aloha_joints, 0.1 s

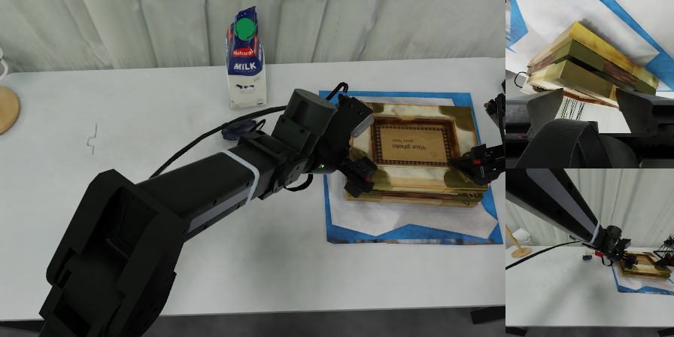R joints -23 136 95 -34 -34 -38, 485 -358 75, 40 43 -81, -41 87 27, 67. L joints -35 151 110 -4 23 3, 476 -165 81, 29 -73 -62, 78 55 -29, 67. Camera 152 -5 702, 44 3 -90, 3 -100 -2
[-0.608, 2.632, 1.913, -0.064, 0.410, 0.056, 0.80, -0.403, 2.378, 1.652, -0.596, -0.590, -0.670, 0.80]

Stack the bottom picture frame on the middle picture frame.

[-0.635, 2.654, 1.922, -0.048, 0.500, 0.067, 0.78, -0.380, 2.392, 1.644, -0.625, -0.698, -0.682, 0.78]
